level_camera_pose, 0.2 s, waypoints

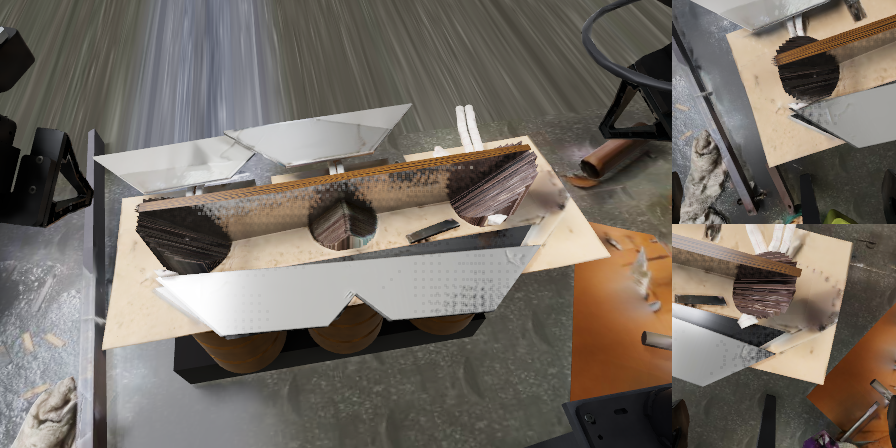R 292 269 309, -15 91 38, 90 -3 44, 98. L -265 262 218, 0 90 44, 99 6 -13, 98. Camera 532, -2 83 56, 100 2 0
R573567327485591538590497544098 L434566304500590544599506487098

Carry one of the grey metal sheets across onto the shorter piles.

R568571324485590541584490553098 L440570304500588547596513475098
